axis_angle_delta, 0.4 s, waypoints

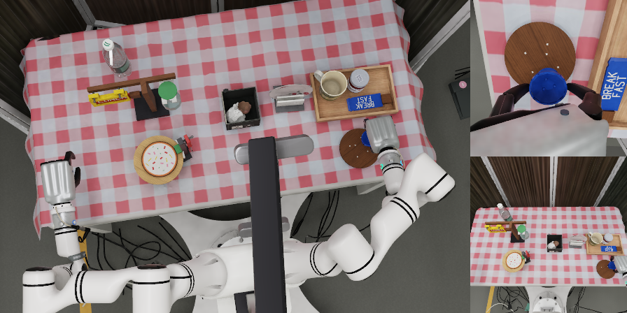R 331 -420 71, 0 0 -100, 100 6 0, 51, tips 2 65 131, 4 135 138, -8 89 82, -26 88 79, -46 93 78. L 352 436 215, 52 -25 -81, 85 9 52, 24, tips -3 71 131, -1 119 138, 9 85 83, 27 86 78, 45 93 75. Camera 37 37 1814, 17 -2 -99, -14 -99 0

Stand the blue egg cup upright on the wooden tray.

right position: 14.3 -6.2 0.9; rotation: 0.02 -0.02 -1.00 25.2; gripper: 0.2; middle: 0.0 0.0 0.0; little: 0.0 0.0 0.0
left position: 0.0 0.0 0.0; gripper: 3.0; thumb: 0.0 0.0 0.0; index: 0.0 0.0 0.0; little: 0.0 0.0 0.0
